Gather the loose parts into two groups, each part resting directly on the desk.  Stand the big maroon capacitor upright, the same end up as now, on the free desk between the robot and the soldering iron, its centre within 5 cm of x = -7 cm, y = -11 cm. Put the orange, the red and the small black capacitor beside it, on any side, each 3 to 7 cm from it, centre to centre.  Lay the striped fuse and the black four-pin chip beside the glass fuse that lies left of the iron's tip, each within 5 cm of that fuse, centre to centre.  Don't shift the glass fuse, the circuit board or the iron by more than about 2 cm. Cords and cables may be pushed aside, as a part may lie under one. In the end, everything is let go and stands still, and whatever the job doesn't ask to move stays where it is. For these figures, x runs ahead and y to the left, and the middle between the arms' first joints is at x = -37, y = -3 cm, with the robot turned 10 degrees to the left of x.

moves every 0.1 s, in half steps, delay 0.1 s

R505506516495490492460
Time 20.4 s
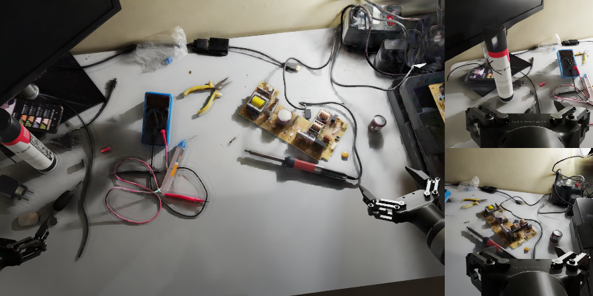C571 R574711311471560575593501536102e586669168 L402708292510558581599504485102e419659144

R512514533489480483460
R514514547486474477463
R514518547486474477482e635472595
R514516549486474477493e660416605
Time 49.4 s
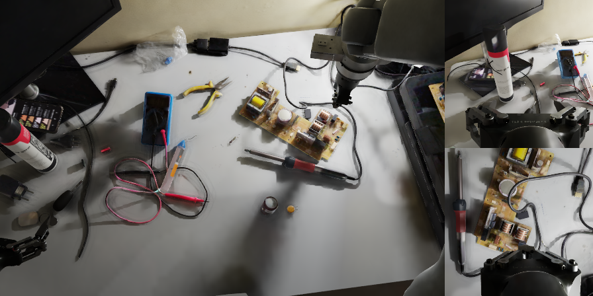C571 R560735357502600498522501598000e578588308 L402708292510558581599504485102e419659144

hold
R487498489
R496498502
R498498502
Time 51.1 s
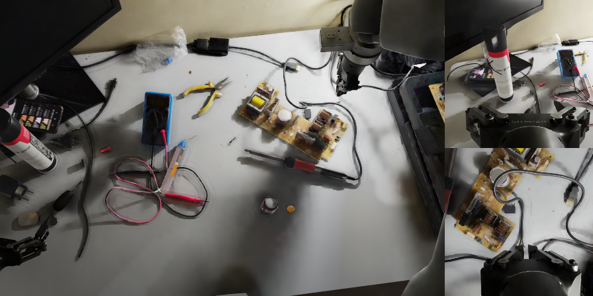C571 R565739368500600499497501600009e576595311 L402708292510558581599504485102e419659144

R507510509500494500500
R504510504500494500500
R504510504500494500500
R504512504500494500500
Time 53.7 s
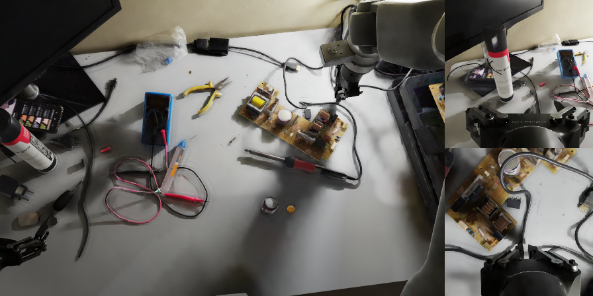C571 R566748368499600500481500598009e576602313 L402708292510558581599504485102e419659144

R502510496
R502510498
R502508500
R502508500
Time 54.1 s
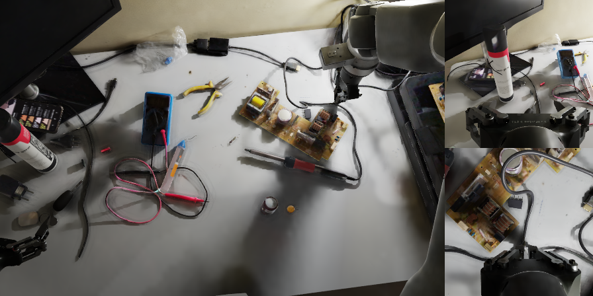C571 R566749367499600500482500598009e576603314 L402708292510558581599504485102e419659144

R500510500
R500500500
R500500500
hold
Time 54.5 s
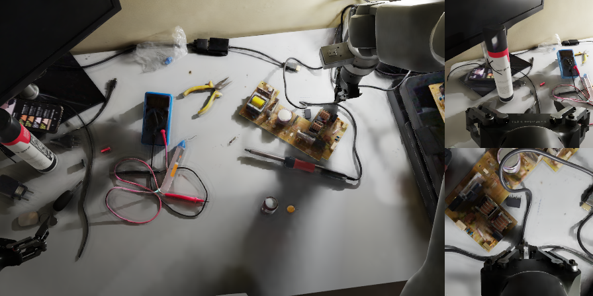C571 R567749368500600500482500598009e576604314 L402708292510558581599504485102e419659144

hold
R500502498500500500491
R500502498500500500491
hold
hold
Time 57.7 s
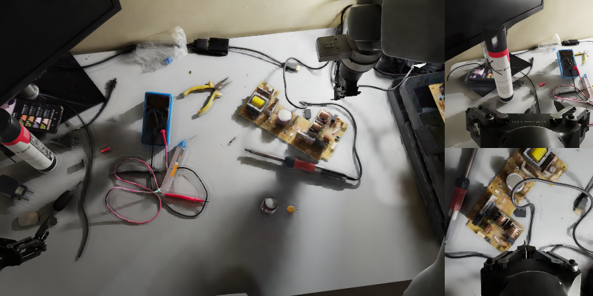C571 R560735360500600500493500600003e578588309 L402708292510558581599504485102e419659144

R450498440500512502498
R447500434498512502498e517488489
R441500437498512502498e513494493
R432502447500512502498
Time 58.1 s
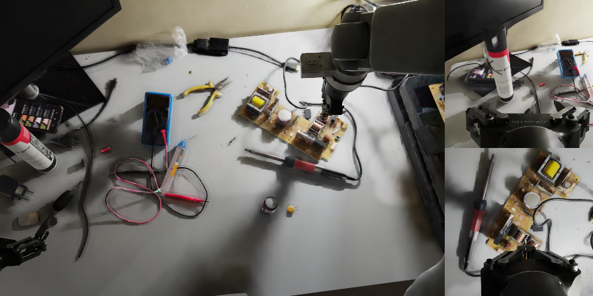C571 R551734349500600500503500600003e579585307 L402708292510558581599504485102e419659144

R432500449500512502498
R427500456498512502498
R425500464498512502498e457494513
R422502470500510500498e445494514
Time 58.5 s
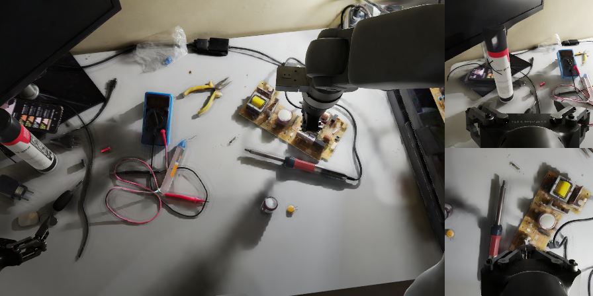C571 R537734341499600500515500599003e576585308 L402708292510558581599504485102e419659144

R426502476500508498498
R421504482500510500498
R419504486500510502498
R421502490500510502498e437502513
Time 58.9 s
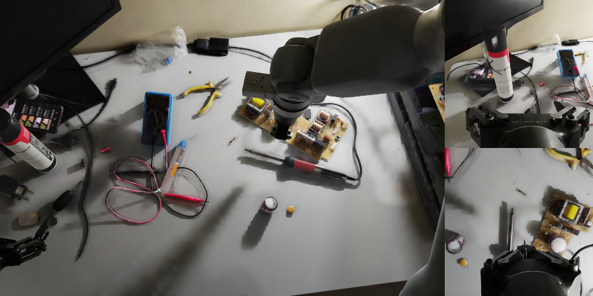C571 R523735337500600500523500597003e567586310 L402708292510558581599504485102e419659144

R420502494500510500498e429500511
R424502498502510498498
R424512496500512500498
R424520494500512502498
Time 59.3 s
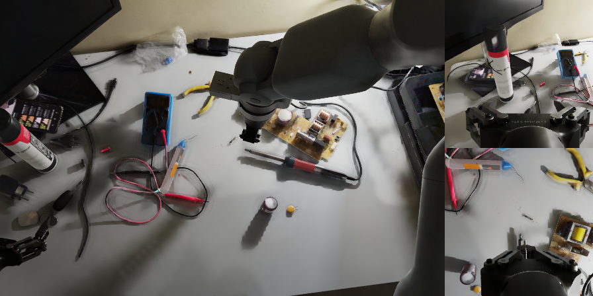C571 R508736336500600500532500595003e557588313 L402708292510558581599504485102e419659144

R432522497500510502498
R456514497e461516505
R474522498500506500498e471518506
R484530499500508498498
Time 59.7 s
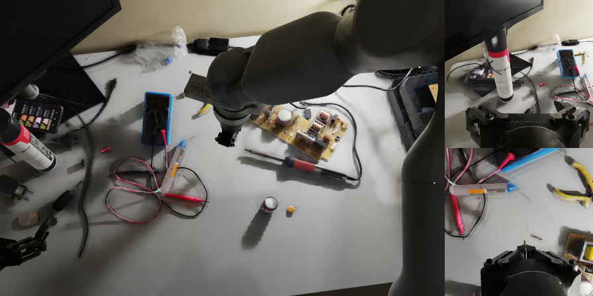C571 R499739336499600500538501592003e550593314 L402708292510558581599504485102e419659144

R486534497
R486528499500504500498
R488522499
R490514499
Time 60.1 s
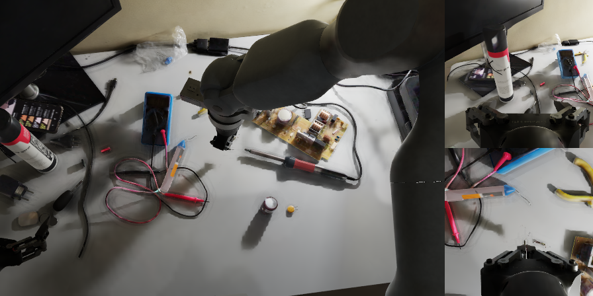C571 R497745335500600499541501591003e547597316 L402708292510558581599504485102e419659144

R490512497500502500498
R492512499
R494514498e506518504
R494514500e508518505
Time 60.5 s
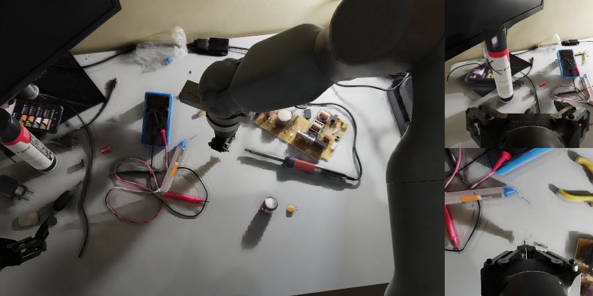C571 R497747335500600500542500591003e547599316 L402708292510558581599504485102e419659144

R494512498
R496508500
R496504500502500502514
R496502500502500502513
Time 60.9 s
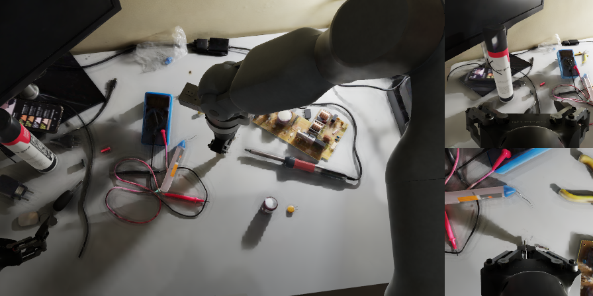C571 R496749336500600500542500591004e547601317 L402708292510558581599504485102e419659144

R498502498500500500510
R496500498
R496500498
R496500498
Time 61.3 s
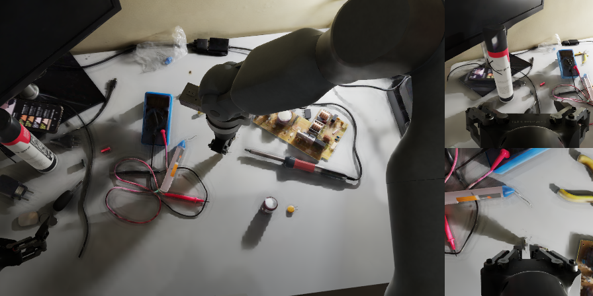C571 R496749335500600500542500591014e548601317 L402708292510558581599504485102e419659144

hold
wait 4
R502476500500504500500
R506452500500508502500
R523434508500520502506
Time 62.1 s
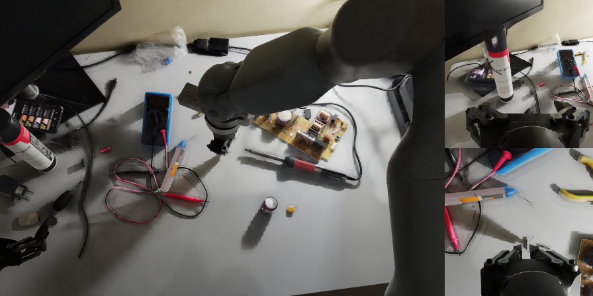C571 R496745335499600500545501589014e550598316 L402708292510558581599504485102e419659144

R544430507498532502506
R561452511498530502500
R571476512500524500500
R580492508498524500500e545474485
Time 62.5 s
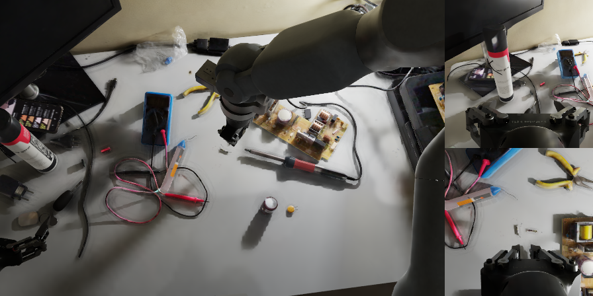C571 R506735337498600499562502579019e559590313 L402708292510558581599504485102e419659144

R580494508498524500500e539476485
R581496512500524500500
R581500510500524500500
R554500506498516500500
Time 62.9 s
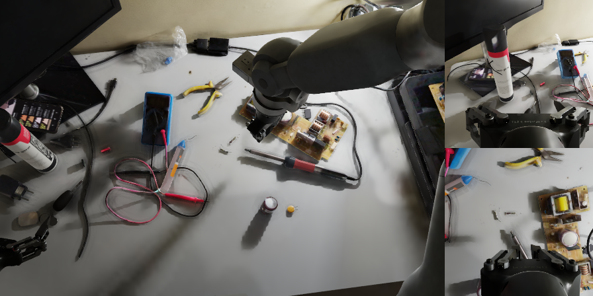C571 R521734338497600498574503567019e567586311 L402708292510558581599504485102e419659144

R554500508498516500500e511482491
R563498513500520502500e511480489
R585498521500522498500
R553500512500514500500
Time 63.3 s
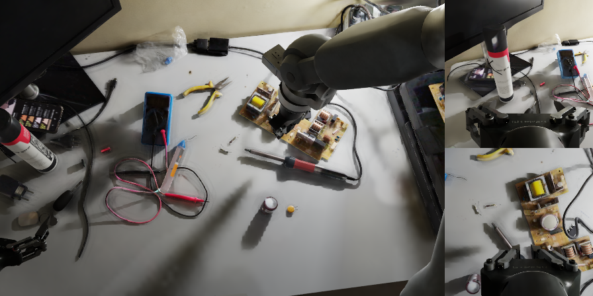C571 R533734340496600498582504558019e572584309 L402708292510558581599504485102e419659144

R551500520500518500500
R558498529498524502500e506492494
R572498534498526500500e502490494
R567498547500528498500
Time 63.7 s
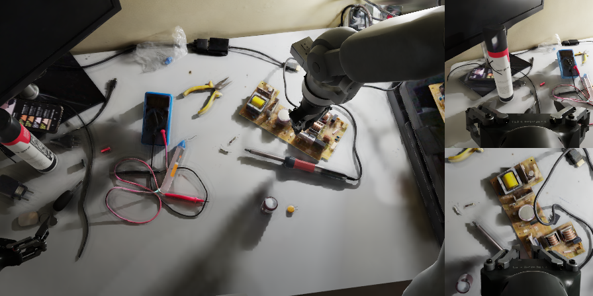C571 R543735344495600497589506545019e576584308 L402708292510558581599504485102e419659144

R556500552500530500500
R543500543502524500500
R527508540500520500500e487512509
R515512541498520502500e479518514
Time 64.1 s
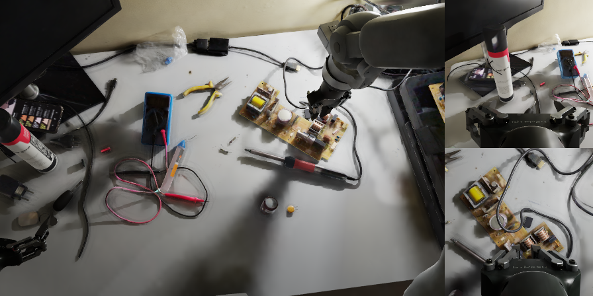C571 R550735352493600497596507529019e576586308 L402708292510558581599504485102e419659144

R515514543500518500500
R511510535500514500500
R508508523500510498500
R503506518500508498500
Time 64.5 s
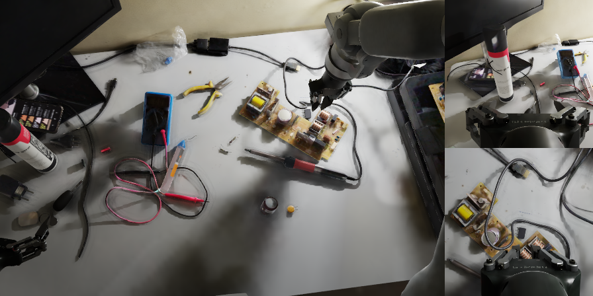C571 R551737359493600497598507518019e574589310 L402708292510558581599504485102e419659144

R497508514500506500500
R495508512e512516503
R495506510500504500500e514514501
R493504510500506500500
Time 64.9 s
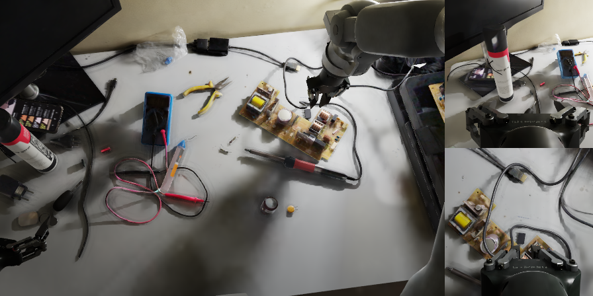C571 R550739360493600497599507515019e573592311 L402708292510558581599504485102e419659144

R495506512500506500500
R495506510500504500500
R499502508e514510499
R500500504e516506497
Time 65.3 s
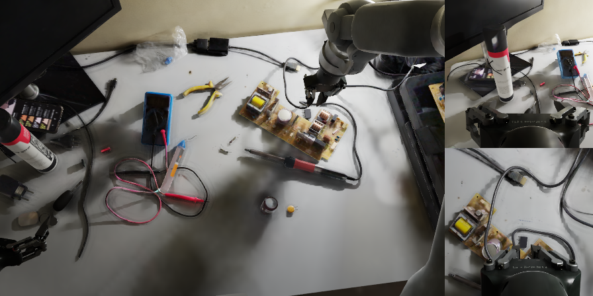C571 R549740362493600497599507513019e574593312 L402708292510558581599504485102e419659144

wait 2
R504498502
R504498502
R504500502
hold
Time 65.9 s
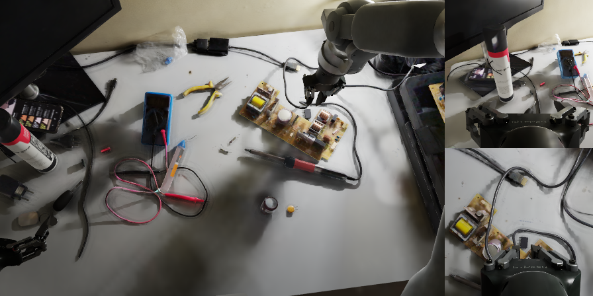C571 R549740362493600497599507512019e575594312 L402708292510558581599504485102e419659144

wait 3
R500504500
R498510500
R498512500
R496512500e512514501
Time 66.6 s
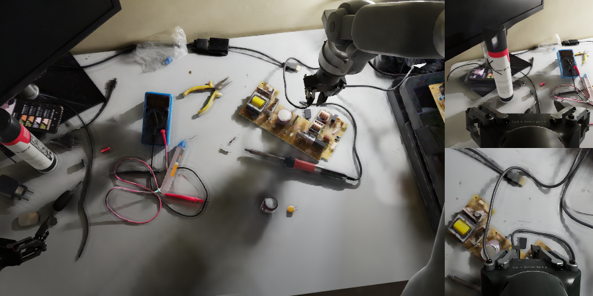C571 R550741362493600497599507512019e576595312 L402708292510558581599504485102e419659144

R494510502e514514499
R494510500
R496512500
R498512502
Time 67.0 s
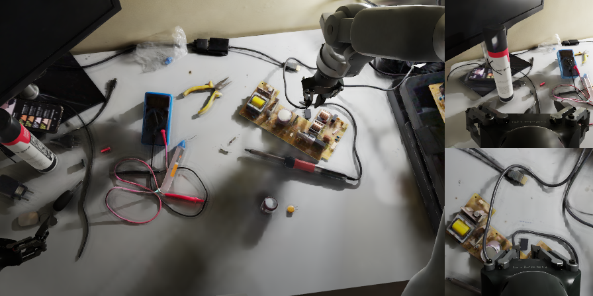C571 R549743362493600497599507512019e577598312 L402708292510558581599504485102e419659144

R498512502
R496510502
R494512502e512514501
R492512501e512516499
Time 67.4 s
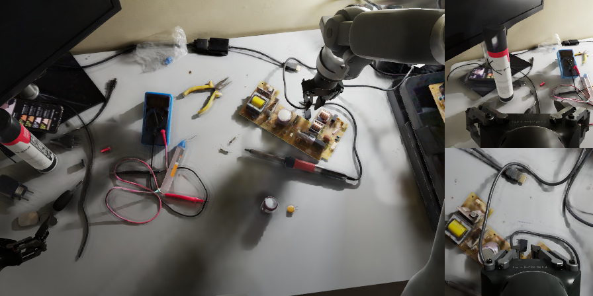C571 R549746362493600497599507512019e577600313 L402708292510558581599504485102e419659144

R496512500
R498510500
R498510502
R498510502
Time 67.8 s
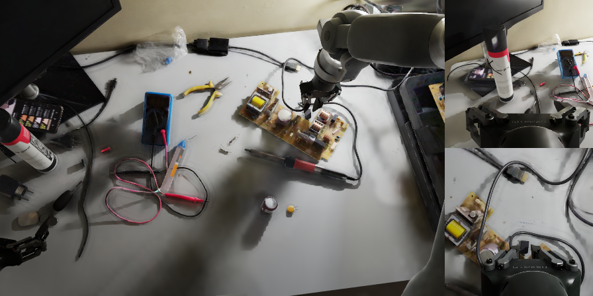C571 R548748362493600497599507512019e578602313 L402708292510558581599504485102e419659144

R498508502
R496508502e510510499
R496508502e512512499
R496508500
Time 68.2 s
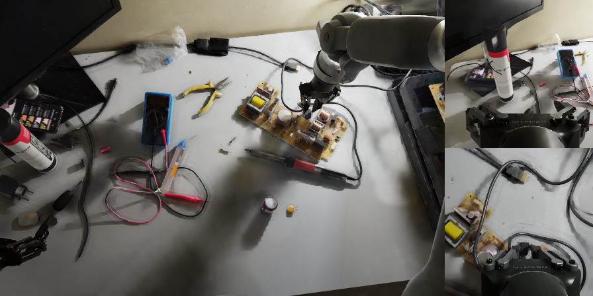C571 R548749362493600498599507512019e579604313 L402708292510558581599504485102e419659144

R500500500
R500500500
hold
hold
R500502500500500500481
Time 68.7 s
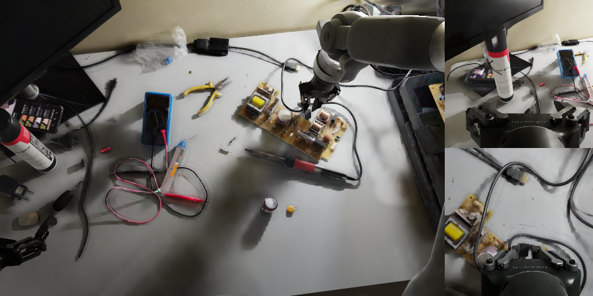C571 R548749362493600498599507512019e580604313 L402708292510558581599504485102e419659144

R500502500500500500481
R500502500500500500487
R500502500500500500487
R500502500500500500487
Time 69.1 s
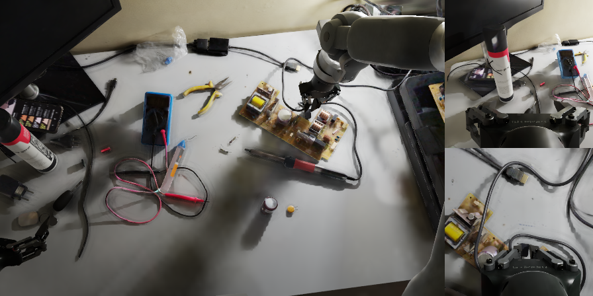C571 R548749362493600497599507512014e580604313 L402708292510558581599504485102e419659144

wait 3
R500498500
R500494502
R500486504
R502478504
R506470502
R510464499
R516458497
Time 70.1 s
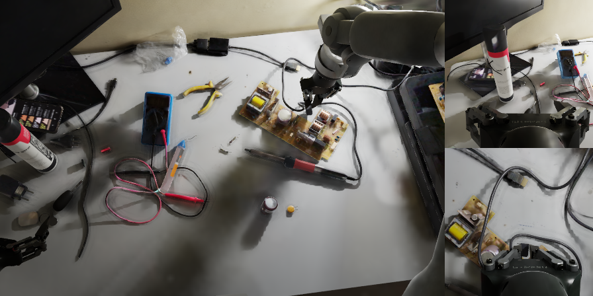C571 R549744363493600498599507512014e581601311 L402708292510558581599504485102e419659144

R520456496
R514474495
R506490496
R502500496
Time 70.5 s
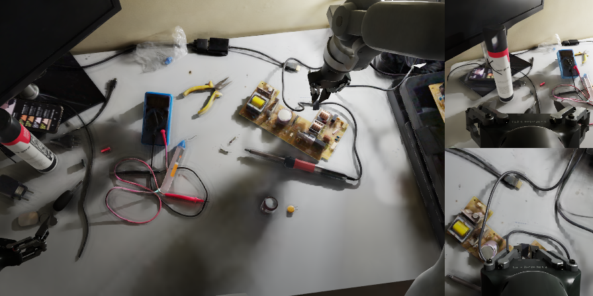C571 R551738363493600498599508512014e583596309 L402708292510558581599504485102e419659144

hold
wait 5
R508490479500492500490
R517480457500486500490
R499480440500482502490
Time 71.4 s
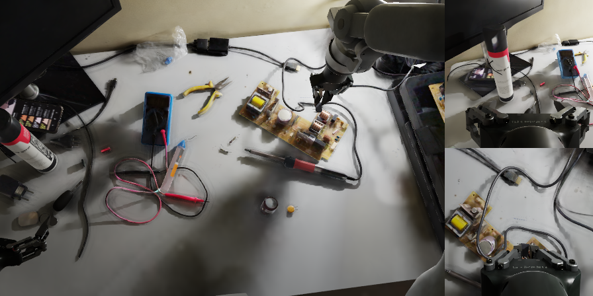C571 R554737359494600497598506517014e585594308 L402708292510558581599504485102e419659144

R479486430500478502490
R469490429498478502490e483456491
R458494441498476502490e458460503
R448498450500472500490
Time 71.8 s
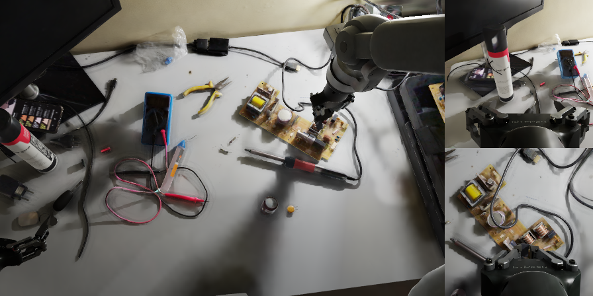C571 R549734347494600496594507532014e585588306 L402708292510558581599504485102e419659144

R447500458500476500490
R438500473500478500490e439484515
R427500490500478500490e424486520
R420500496500476500490
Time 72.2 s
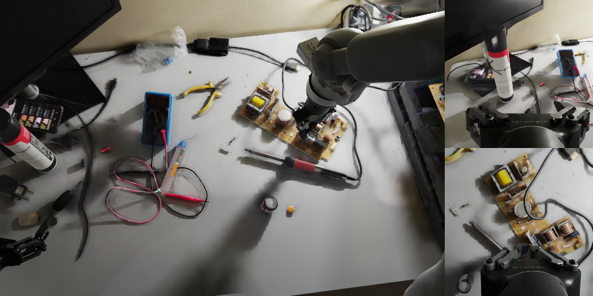C571 R537735341495600495588507547014e576584308 L402708292510558581599504485102e419659144

R448502498500486502490
R446500504500488502490
R435502511500484500490e449508514
R415500514500480502490e439512515
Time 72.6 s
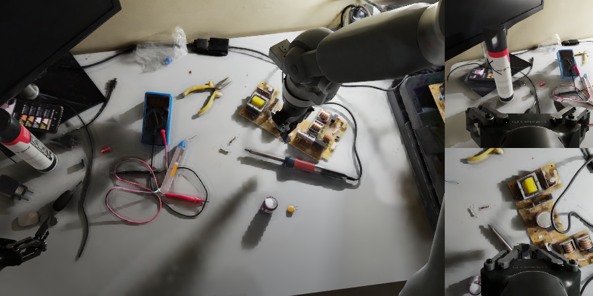C571 R526735341495600494582507557014e566585310 L402708292510558581599504485102e419659144

R445500510500488502490
R447502512502488500490
R435502513502482500490
R415500515500478502490
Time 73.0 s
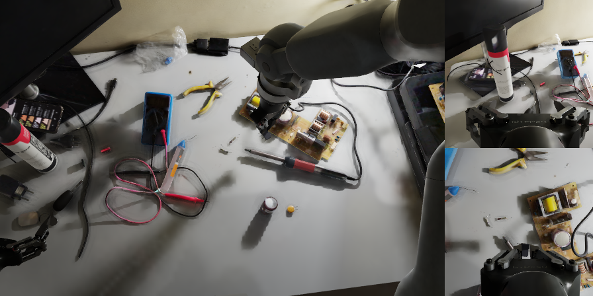C571 R515735343496600494575507565014e558587312 L402708292510558581599504485102e419659144

R443500512500488502490
R443506514502488502490e477526510
R435514513500482500490e469536512
R421516512500480502490
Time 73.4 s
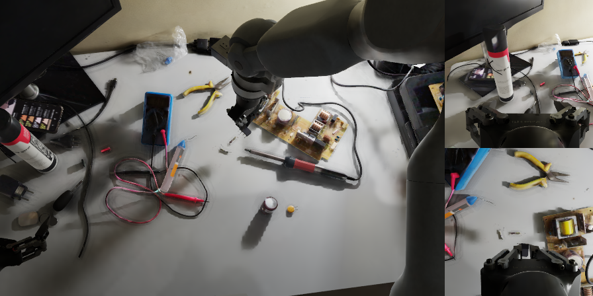C571 R504736345497600494568507573014e550591314 L402708292510558581599504485102e419659144

R443510510500488502490
R467520508500490502490
R481530507500488500490
R482534503500488500490
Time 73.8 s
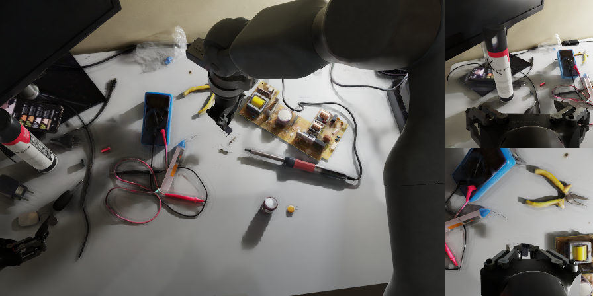C571 R496740347497600493560507579014e543596315 L402708292510558581599504485102e419659144

R480528502500490500490
R480522500500492502490
R482512499
R486510499
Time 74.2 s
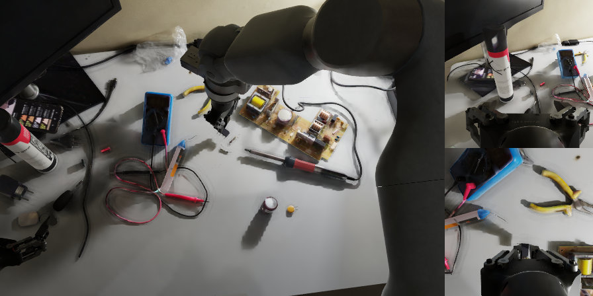C571 R494745347497600494556507583014e542601316 L402708292510558581599504485102e419659144

R490510499
R492512497
R492512499500498500490
R490512499
